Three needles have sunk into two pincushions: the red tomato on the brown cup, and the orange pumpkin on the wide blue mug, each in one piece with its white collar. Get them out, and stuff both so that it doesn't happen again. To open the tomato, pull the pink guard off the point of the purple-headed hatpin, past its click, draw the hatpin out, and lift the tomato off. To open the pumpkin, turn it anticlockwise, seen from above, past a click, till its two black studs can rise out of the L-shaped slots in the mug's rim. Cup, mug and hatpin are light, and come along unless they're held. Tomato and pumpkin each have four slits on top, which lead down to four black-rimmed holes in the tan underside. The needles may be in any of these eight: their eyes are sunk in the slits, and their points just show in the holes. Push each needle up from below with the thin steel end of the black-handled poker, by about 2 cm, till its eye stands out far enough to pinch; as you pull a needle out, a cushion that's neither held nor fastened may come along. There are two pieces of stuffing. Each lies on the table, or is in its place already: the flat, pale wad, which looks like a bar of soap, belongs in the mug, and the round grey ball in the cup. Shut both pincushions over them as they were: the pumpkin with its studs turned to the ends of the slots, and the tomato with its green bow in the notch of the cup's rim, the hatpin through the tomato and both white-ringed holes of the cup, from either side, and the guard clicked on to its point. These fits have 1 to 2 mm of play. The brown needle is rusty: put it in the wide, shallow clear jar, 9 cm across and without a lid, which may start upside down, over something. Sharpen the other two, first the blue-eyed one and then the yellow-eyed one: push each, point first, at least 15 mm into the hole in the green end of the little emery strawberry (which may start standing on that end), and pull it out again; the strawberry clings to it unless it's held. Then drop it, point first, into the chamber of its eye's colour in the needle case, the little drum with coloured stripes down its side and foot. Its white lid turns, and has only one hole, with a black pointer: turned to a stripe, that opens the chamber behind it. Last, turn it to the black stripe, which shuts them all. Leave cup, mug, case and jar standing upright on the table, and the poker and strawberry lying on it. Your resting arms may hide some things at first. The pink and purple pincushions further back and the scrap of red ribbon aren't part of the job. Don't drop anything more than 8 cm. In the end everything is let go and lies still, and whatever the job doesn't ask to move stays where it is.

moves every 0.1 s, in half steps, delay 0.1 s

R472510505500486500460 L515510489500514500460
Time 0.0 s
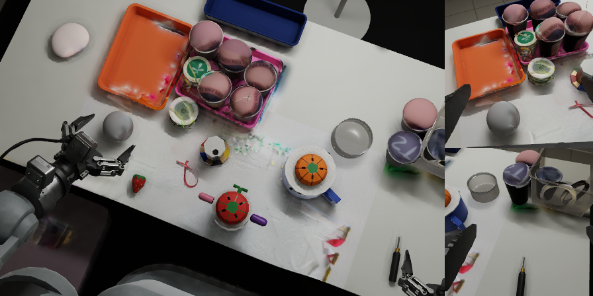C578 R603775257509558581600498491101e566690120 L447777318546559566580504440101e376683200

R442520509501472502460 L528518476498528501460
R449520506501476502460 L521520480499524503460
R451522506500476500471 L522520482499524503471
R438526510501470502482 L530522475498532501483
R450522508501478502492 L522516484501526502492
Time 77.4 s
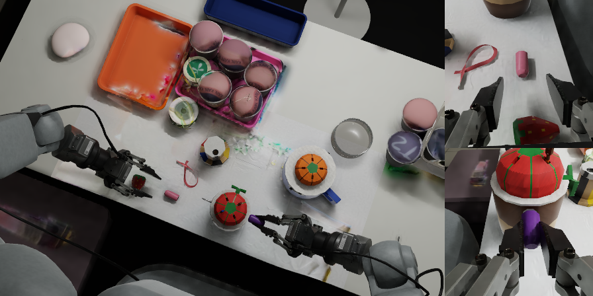C578 R518809273419548533538500593018e581726172 L463823291571564470460500408042e390696276

L516518492
L513518494499502503500
L512516492
L511510494e506518485
L508510497e503518482
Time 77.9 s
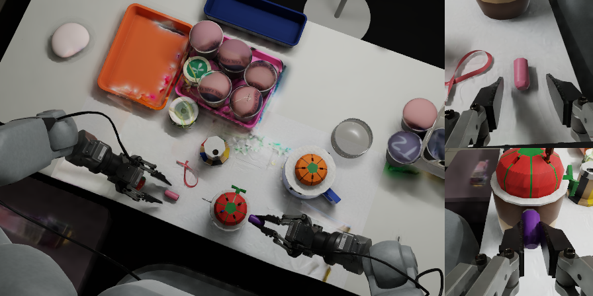C578 R518809273419548533538500593018e581726172 L468827289570564468459499409042e394700277

L510508499
L510508499
L509510497
L506506498
L502502499500500500460
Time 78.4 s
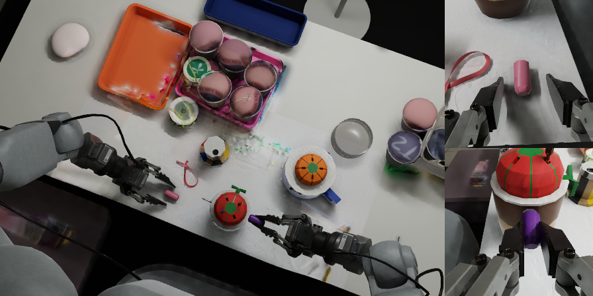C578 R518809273419548533538500593018e581726172 L470830288570564468459499409042e395703274

L499500503500500500460
L499502503500500500470
L498500501500500500485
L498500501500500500485
L501500502501500502485
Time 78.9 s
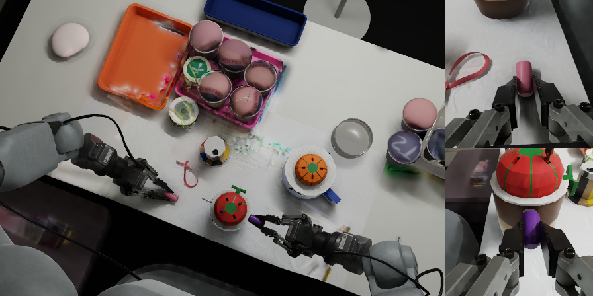C578 R518809273419548533538500593018e581726172 L470830288570564468459499409016e395703274

hold
hold
hold
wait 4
L500480500
L500458500
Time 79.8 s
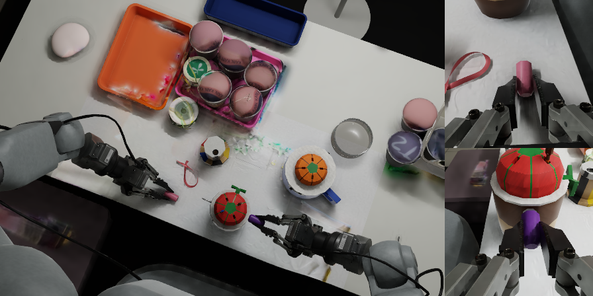C578 R518809273419548533538500593018e581726172 L470829288569565468459499409016e394702274

L518430504501496497490
L540414506501494496490
L563418498500496494490
L577430491500496494490e479482486
L559458489e489498487
